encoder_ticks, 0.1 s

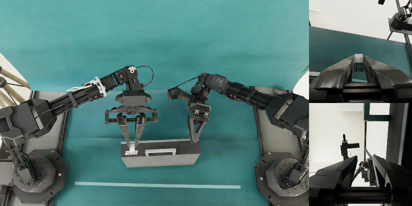R joints -43 21 8 66 111 -40, 96 -112 239, -96 23 -16, 17 2 -98, 24. L joints 33 18 -14 -61 116 98, 53 80 318, -91 -2 -40, -10 98 16, 13. Camera -147 -4 1031, 42 3 -91, 2 -100 -2
1554,2290,2137,2800,3313,1597,24,2420,2255,1893,1359,3367,3164,13

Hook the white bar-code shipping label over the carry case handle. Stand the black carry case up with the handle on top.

1513,2240,2214,2762,3331,1561,24,2395,2308,1831,1309,3346,3170,0
